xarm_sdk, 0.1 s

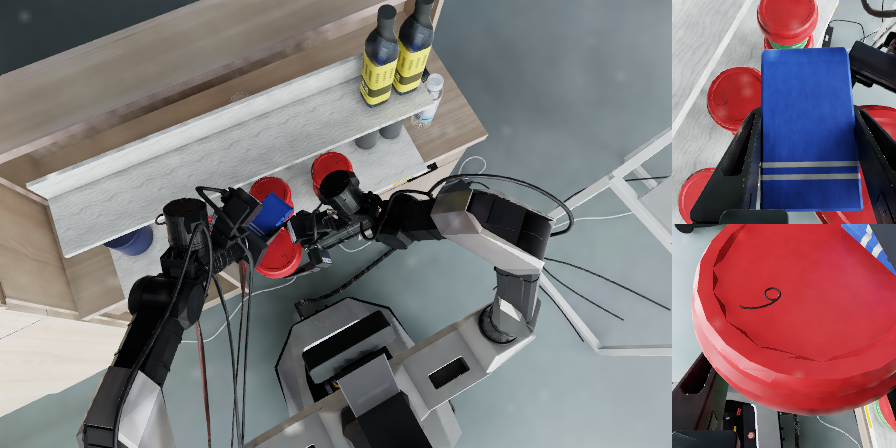R 304 16 322, 12 91 -40, 99 -14 -1, 75. L 357 18 386, 31 -72 -62, -93 -38 -1, 49. Camera 99 14 1117, 25 -14 -96, -48 -88 0
right.set_servo_cartesian([303.9, 16.3, 321.8, -178.0, -66.7, 80.0])
right.set_gripper_position(605)
left.set_servo_cartesian([357.3, 17.9, 386.5, -178.8, -51.8, -68.7])
left.set_gripper_position(397)

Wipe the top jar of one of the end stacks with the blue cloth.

right.set_servo_cartesian([305.1, 16.0, 323.5, -179.1, -67.0, 80.9])
right.set_gripper_position(463)
left.set_servo_cartesian([316.6, 25.8, 377.9, -180.6, -50.3, -67.9])
left.set_gripper_position(261)
